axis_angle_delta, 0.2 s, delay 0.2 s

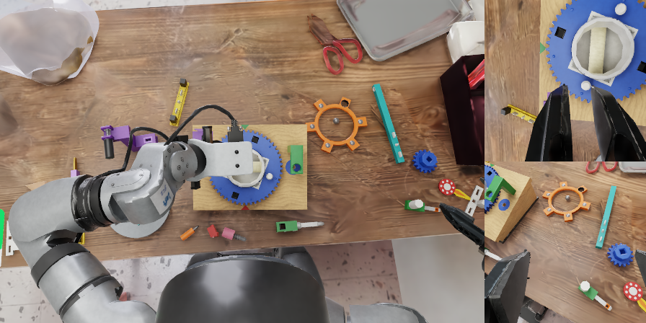R 165 -349 203, 71 41 -58, 44 -89 -8, 80. L 267 37 160, 31 -41 -86, -94 0 -34, 17. Camera 106 9 737, 24 -1 -97, -5 -100 0

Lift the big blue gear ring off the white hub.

left position: 3.3 -4.4 -1.4; rotation: 0.75 0.09 -0.65 17.5; gripper: 1.6
